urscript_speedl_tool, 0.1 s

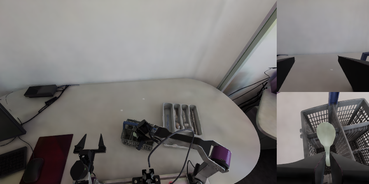R -14 795 302, -48 84 25, 47 0 88, 8. L -269 683 271, -3 -3 100, 100 2 3, 87. Camera 906, -1 75 66, 100 2 0

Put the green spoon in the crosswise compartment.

speedl(in_tool([0.042, -0.019, 0.001, -0.05, 0.43, 0.58]), a=5) # right
rq_move(255) # right
speedl(in_tool([0.000, 0.000, 0.000, 0.00, 0.00, 0.00]), a=5) # left
rq_move(0) # left
